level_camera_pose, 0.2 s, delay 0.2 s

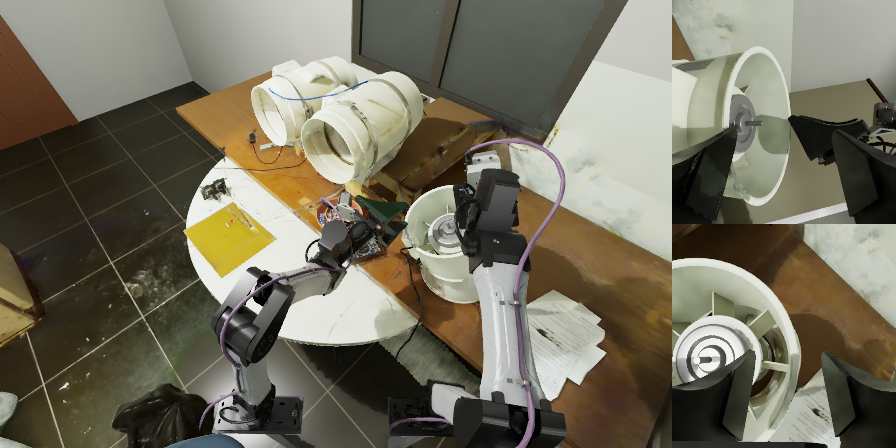R 332 523 473, 40 36 84, 88 -42 -24, 60. L 151 581 509, 75 -22 62, -15 -97 -17, 85. Camera 889, -1 77 64, 100 2 0
R583631368540536584588458476060 L538645377575478562485403483085

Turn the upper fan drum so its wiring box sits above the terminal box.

R587635370541535584588459475060 L538645377575478562485403483087
